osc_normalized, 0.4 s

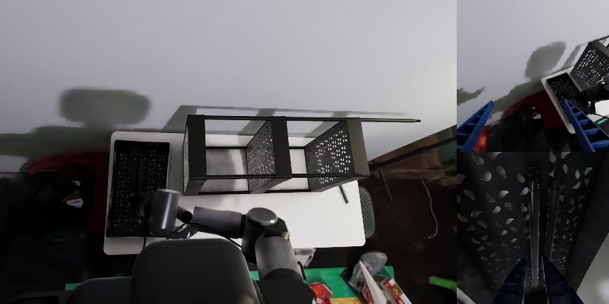R 303 93 41, 28 29 -92, 3 95 31, 21. L 243 420 545, 77 -30 -56, -37 -93 -2, 101. Camera 147 1 1196, 26 -18 -95, -3 -98 18

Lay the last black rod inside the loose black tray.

[-0.175, -0.461, 0.301, -0.034, -0.011, -0.070, 0.59, 0.000, 0.000, 0.000, 0.000, 0.000, 0.000, -1.00]
